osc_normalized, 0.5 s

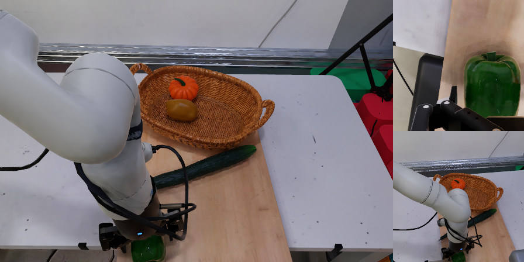R 271 -28 58, 0 0 -100, 69 -72 0, 88. Camera 149 -203 627, 57 31 -76, 49 -87 1

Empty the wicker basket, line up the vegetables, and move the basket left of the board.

[0.005, 0.005, -0.033, 0.000, 0.000, 0.000, -1.00]
